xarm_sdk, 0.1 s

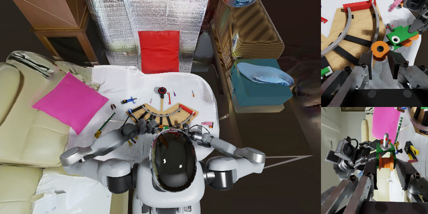R 360 -33 196, 26 97 0, 0 0 -100, 30. L 386 28 193, 31 -70 -65, -85 -51 14, 26. Camera -80 34 1396, 47 -1 -88, -2 -100 -1
right.set_servo_cartesian([359.9, -32.9, 196.3, -90.1, -0.2, -14.8])
right.set_gripper_position(258)
left.set_servo_cartesian([385.8, 28.0, 192.9, 168.2, -48.7, -50.4])
left.set_gripper_position(224)

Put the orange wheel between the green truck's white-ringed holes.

right.set_gripper_position(1)
left.set_servo_cartesian([381.3, 21.5, 196.6, 174.5, -47.1, -55.6])
left.set_gripper_position(0)
